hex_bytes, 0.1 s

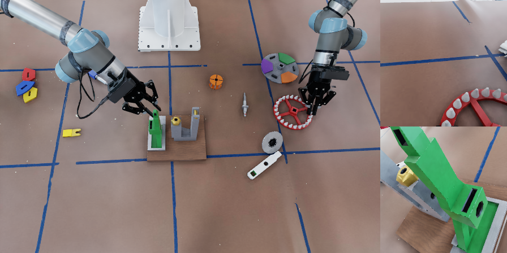R -90 732 406, 63 71 -32, -75 45 -49, 30. L 495 788 448, -6 70 -71, -100 0 8, 18. Camera 804, 4 90 43, 100 -4 0

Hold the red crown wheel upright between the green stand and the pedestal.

800800800800800800A738128017DE800800800FFF
